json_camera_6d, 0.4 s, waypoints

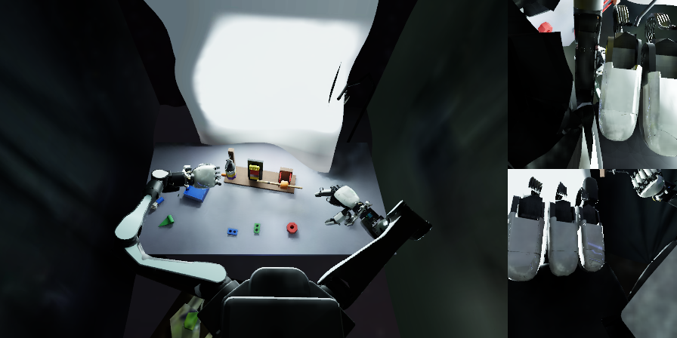R 288 161 1172, -93 32 19, 28 93 -23, 94, tips 37 138 74, 41 13 82, 22 79 11, 36 77 -2, 48 77 -19. L -207 35 1223, -1 21 98, 99 -11 3, 24, tips 20 -97 80, 21 -46 81, 16 -73 18, 32 -72 8, 49 -71 -4. Camera 1248, 0 -51 -86
{"right": {"position": [0.288, 0.161, 1.172], "rotation": [0.255, 0.162, 0.953, 0.278, 0.932, -0.232], "gripper": 0.094, "thumb": [0.037, 0.138, 0.074], "index": [0.041, 0.013, 0.082], "middle": [0.022, 0.079, 0.011], "ring": [0.036, 0.077, -0.002], "little": [0.048, 0.077, -0.019]}, "left": {"position": [-0.207, 0.035, 1.223], "rotation": [-0.111, -0.972, 0.207, 0.994, -0.108, 0.028], "gripper": 0.024, "thumb": [0.020, -0.097, 0.080], "index": [0.021, -0.046, 0.081], "middle": [0.016, -0.073, 0.018], "ring": [0.032, -0.072, 0.008], "little": [0.049, -0.071, -0.004]}}

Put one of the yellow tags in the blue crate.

{"right": {"position": [0.288, 0.161, 1.172], "rotation": [0.255, 0.162, 0.953, 0.278, 0.932, -0.232], "gripper": 0.094, "thumb": [0.037, 0.138, 0.074], "index": [0.041, 0.013, 0.082], "middle": [0.022, 0.079, 0.011], "ring": [0.036, 0.077, -0.002], "little": [0.048, 0.077, -0.019]}, "left": {"position": [-0.262, 0.013, 1.271], "rotation": [-0.281, -0.886, 0.368, 0.960, -0.258, 0.112], "gripper": 0.015, "thumb": [0.020, -0.097, 0.080], "index": [0.021, -0.046, 0.082], "middle": [0.016, -0.073, 0.018], "ring": [0.032, -0.072, 0.008], "little": [0.049, -0.071, -0.004]}}
